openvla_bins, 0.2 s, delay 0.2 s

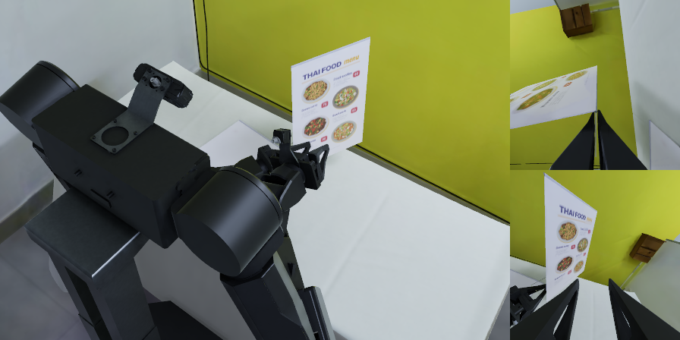R 128 -45 1158, 57 -59 57, 77 15 -62, 43. L 98 -36 1390, 86 -38 34, -7 57 82, 2. Camera 1153, 0 -66 -75

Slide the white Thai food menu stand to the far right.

121 117 128 129 126 140 111 132 133 127 129 123 119 0
